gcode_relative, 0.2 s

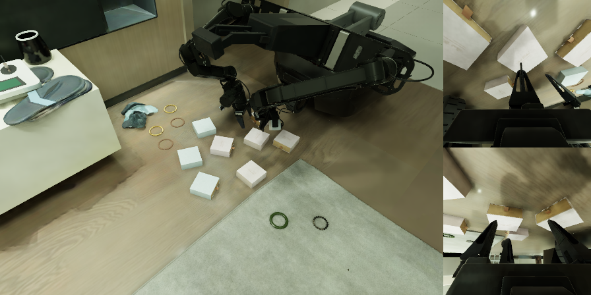R 114 -68 74, -16 30 -94, -88 -47 0, 100. L 108 20 87, 10 -15 -98, 87 -47 16, 0. Camera 862 617 948, -45 -52 -73, -76 65 0

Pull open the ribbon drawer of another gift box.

T1 G91 G1 X18.0 Y10.4 Z-10.2 A-0.6 B1.5 C-8.8 S100.7
T2 G91 G1 X5.9 Y3.8 Z-16.8 A0.1 B-0.1 C0.2 S0.0
